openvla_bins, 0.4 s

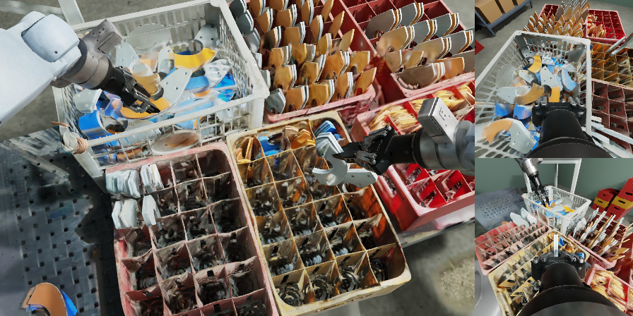R 197 -9 824, -60 4 80, 48 -77 41, 12. L -190 -124 941, 39 20 90, 52 76 -39, 47. Camera 987, 0 -47 -88

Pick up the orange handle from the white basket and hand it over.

127 146 162 128 128 128 0 137 133 148 128 128 128 118
